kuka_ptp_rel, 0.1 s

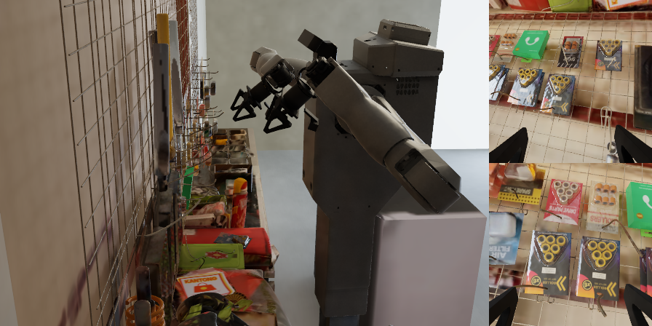R joints -96 -67 80 156 33 9 99, 368 -175 542, 76 -11 -65, 2 99 -14, 90. L joints -31 80 74 -152 1 -41 78, 307 240 621, 63 -27 -73, 23 96 -16, 73. Camera 531 1802 1078, -9 -93 -34, -100 10 0

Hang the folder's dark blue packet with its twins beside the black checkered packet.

R: PTP_REL {A1 0.17, A2 1.74, A3 4.09, A4 -0.74, A5 1.06, A6 -3.59, A7 -0.30}
R: GRIP(89.3)
L: PTP_REL {A1 0.20, A2 -1.16, A3 -0.58, A4 -0.07, A5 -1.84, A6 -1.28, A7 -2.31}
L: GRIP(65.4)
